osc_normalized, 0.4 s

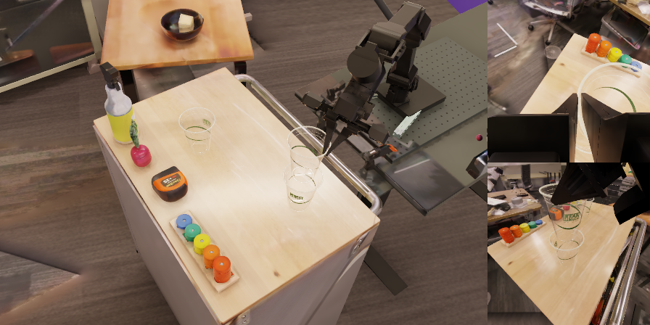R 506 229 221, 69 26 -68, 46 -88 13, 3. Camera 984 669 920, -34 -55 -76, -85 52 0

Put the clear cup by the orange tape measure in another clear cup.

[0.011, 0.004, -0.142, -0.010, 0.008, 0.002, 0.97]
